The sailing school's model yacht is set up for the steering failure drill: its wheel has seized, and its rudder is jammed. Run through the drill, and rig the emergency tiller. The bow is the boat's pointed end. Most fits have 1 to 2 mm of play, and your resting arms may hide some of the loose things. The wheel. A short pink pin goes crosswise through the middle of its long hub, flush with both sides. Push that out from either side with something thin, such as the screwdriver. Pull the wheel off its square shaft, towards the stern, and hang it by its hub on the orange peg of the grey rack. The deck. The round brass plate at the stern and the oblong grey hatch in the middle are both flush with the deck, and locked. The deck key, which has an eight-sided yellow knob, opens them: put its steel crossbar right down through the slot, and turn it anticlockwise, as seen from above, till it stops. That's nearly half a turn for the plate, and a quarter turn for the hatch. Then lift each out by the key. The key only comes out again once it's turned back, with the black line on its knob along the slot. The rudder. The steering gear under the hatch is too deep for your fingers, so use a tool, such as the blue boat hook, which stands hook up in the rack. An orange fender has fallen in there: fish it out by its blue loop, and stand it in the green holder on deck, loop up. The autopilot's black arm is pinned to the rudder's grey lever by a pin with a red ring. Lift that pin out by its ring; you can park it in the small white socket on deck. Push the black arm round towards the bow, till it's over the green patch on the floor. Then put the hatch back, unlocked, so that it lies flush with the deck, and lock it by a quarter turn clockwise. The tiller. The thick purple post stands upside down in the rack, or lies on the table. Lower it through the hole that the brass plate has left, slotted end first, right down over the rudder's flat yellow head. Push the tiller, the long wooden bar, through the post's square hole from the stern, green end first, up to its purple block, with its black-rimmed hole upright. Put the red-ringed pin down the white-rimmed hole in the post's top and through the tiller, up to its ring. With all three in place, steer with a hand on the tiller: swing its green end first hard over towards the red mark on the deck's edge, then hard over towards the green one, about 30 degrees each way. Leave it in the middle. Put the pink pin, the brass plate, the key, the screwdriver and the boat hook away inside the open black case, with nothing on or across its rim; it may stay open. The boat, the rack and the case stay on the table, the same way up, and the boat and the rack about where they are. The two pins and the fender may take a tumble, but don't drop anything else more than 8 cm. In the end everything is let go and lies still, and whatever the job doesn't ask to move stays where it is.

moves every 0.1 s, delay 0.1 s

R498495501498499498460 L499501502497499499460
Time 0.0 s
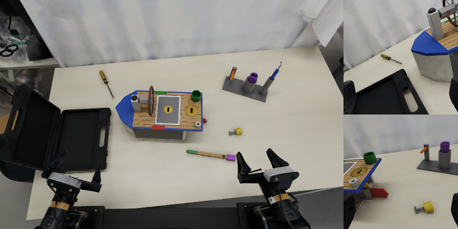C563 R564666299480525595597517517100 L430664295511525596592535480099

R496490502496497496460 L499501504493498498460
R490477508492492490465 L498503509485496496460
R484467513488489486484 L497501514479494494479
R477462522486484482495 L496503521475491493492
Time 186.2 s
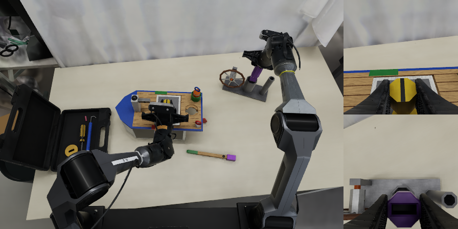C563 R588672393515589542594500465032 L494675351505535593600499495026

R498490501 L502494499
R499490501 L502495499
R499493501 L502496499
R500496501 L502496499
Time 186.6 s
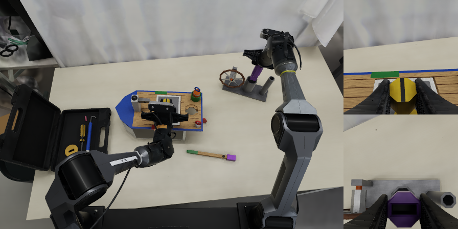C563 R588670393515589544594501465032 L493674351504535593600500496026

L503496499
L502497500
L501498500
hold
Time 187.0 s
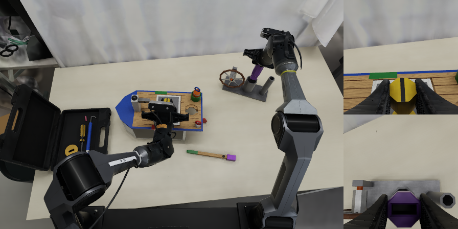C563 R588670393515589544594501465032 L494674351506536593600498495026

hold
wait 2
R501492499502500500490 L500498500
R502485497 L500496500
R504468493505500499490 L500490500
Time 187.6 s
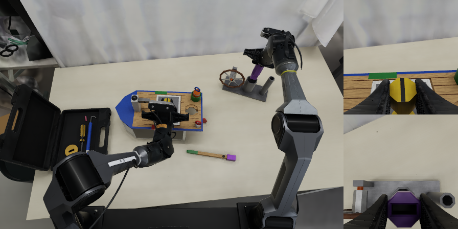C563 R587667393515588545594502466032 L494673351506536593600498494026

R506456489507500498490 L500485500
R506448484508500499490 L499478500
R506449480507501500490 L499474501
R497461478505501504490 L499470505
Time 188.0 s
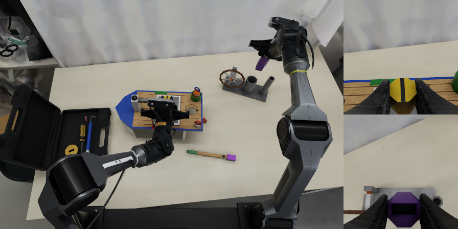C563 R588652391516583554594504467032 L494668351506536593600498494026

R487471478503501508490 L499469509501502501490
R472485479501502515490 L498467519503506501490
R462495480500503521490 L498465527504510502490
R450505480497505527490 L493464539505517506490
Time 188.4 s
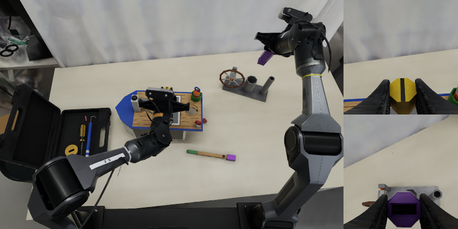C563 R584639384509580559593515466032 L494657355509534593600498491026

R441511481495505531490 L489463548506522510490
R435512479493506534490 L472470550504525518490
R434511477491506535490 L458477547501526525490
R435506475490507535490 L442491534498523529490
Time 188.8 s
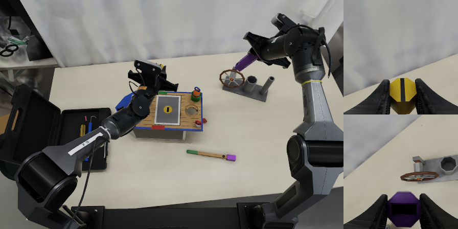C563 R566640377485582556581542460032 L487646371527533590595509469026

R436503473489507535490 L434502523496520529490
R438501471487507534490 L429512510492516528490
R439499471486507534490 L427517503490513526490
R440501475485507533490 L425520494488509524490
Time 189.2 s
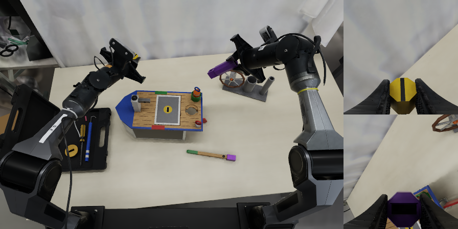C563 R547640367459578547558563448032 L464645379534548581579532448026

R440503477484506533490 L424520489487507523490
R440510483483504531490 L424519483485504521490
R440515486483503529490 L424518479484502520490
R441522491482503526490 L424517474483499518490
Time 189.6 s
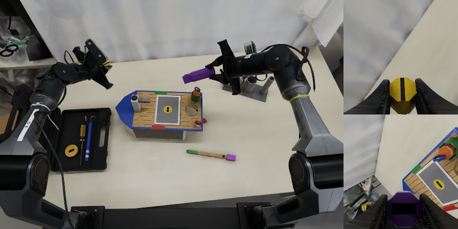C563 R528640359436567538532568434032 L438651374525567569566540437026

R441531495481503525490 L425516470482498517490
R447537497480503522490 L428516466481497515490
R452538497480504520490 L430516464481496514490
R466531497485504514490 L440523467481496511490
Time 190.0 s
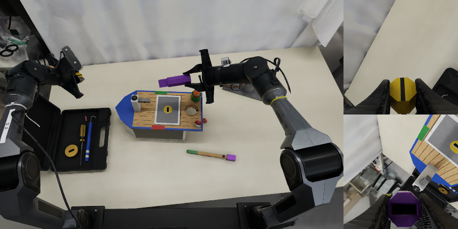C563 R507649356420553528511559420032 L411656362509585552560537429026

R476524498488503510490 L448530471481496509490
R487516498492502505490 L462544479481497505490
R493512498495501503490 L471557484481498502490
R497510498496500501490 L484571490481499500490
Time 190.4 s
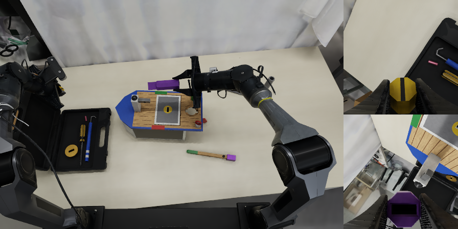C563 R502653356417549527505553416032 L397664355501593538560529426026

R498510498496500501490 L493581493481500498490
R498510497496499501490 L499583492483500497490
R498510497496499501490 L501581492486500497490
R498508498497499500490 L501569492490500498490
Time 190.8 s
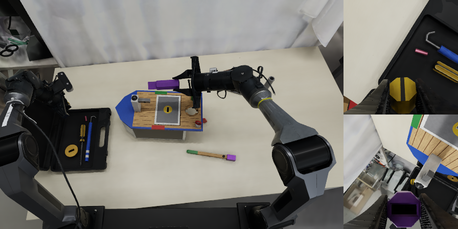C563 R502654356417549527504553415032 L395687352504598520561513422026

R499505498 L502559494493500499490
R499502498 L503545496496500499490
R499501498 L503536497
R499501498 L503525497
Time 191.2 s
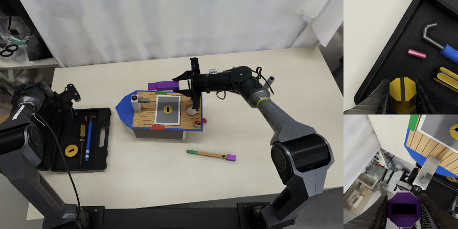C563 R502655356417549526504552414032 L394705351504599513562508422026

R499501498 L504518497
L504513496
L504511495
L504511495
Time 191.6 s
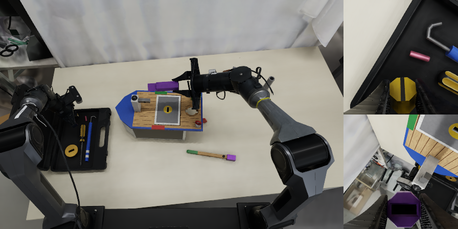C563 R502655356417549526504551414032 L394707351504599514561508422026

L504510495497500499490
L504510495497500499490
L504508496
L502505497
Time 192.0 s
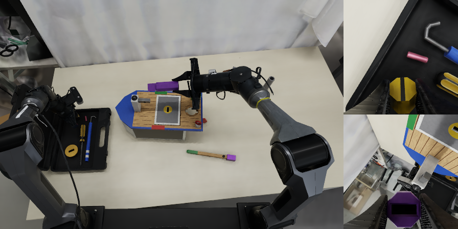C563 R502655356417549526504551414032 L395708350505599513561507421026

L501502499
hold
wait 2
L500500500500500500514
L500500500500500500511
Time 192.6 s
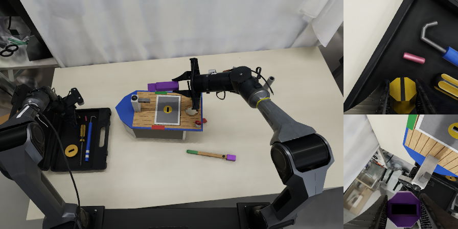C563 R502655356417549526504551414032 L395709350505599512561506421026

L500500500500500500509
hold
hold
hold
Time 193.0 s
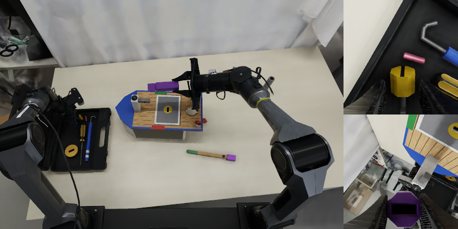C563 R502655356417550526504551414032 L395709350505599512561506421036

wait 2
L500495500
L500489500
L501476500501498499500
L503463501501497499500
L515453505503487494510
L526450508504477489510
L542450508503465482505
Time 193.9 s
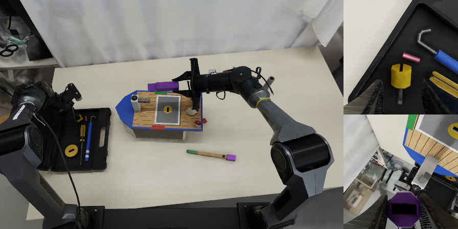C563 R502655356417550526504551414032 L398700350507599513568505427043

L552450508503458477500
L558449505500455473500
L560449502498455470500
L561450497494456468500
